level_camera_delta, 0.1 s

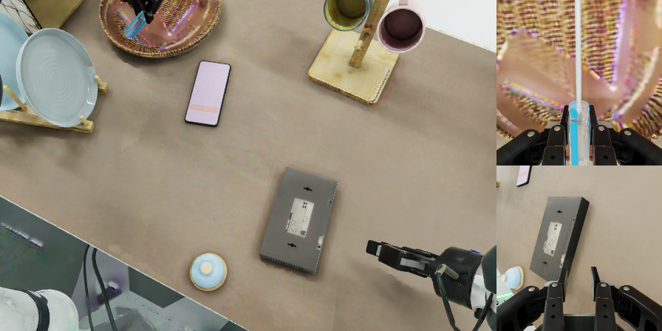R 217 676 147, -56 71 43, 79 61 3, 30. L -229 699 670, -1 100 0, 89 1 -46, 22. Camera 760, 0 92 40, 100 0 0

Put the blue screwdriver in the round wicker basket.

R500500500500500500499 L501498501500500500478
